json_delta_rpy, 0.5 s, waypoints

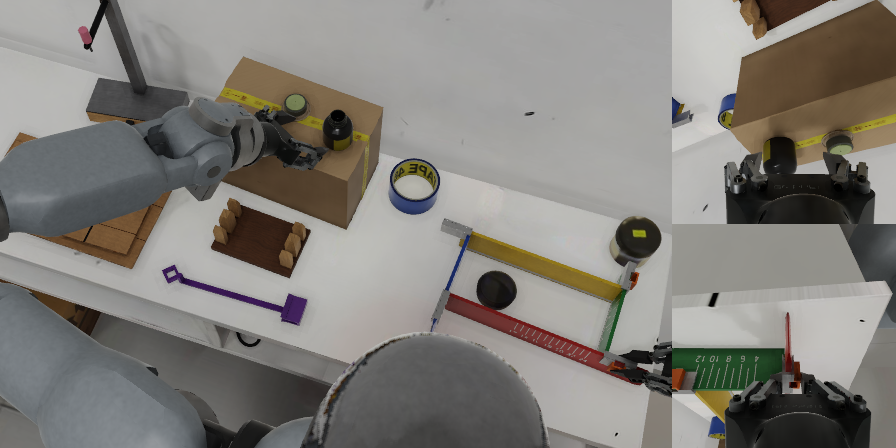R 419 -275 57, 4 71 -71, -100 6 0, 21. L 551 293 226, 64 -25 -73, 44 90 7, 75. Camera -80 18 1300, 42 15 -90, 34 -94 0

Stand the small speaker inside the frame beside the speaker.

{"right": {"position": {"x": 0.2, "y": -0.3, "z": 0.0}, "grip": 0.00}, "left": {"position": {"x": 30.9, "y": 69.5, "z": 8.4}, "rotation": {"roll": -4.5, "pitch": -0.5, "yaw": -4.3}, "grip": 0.74}}
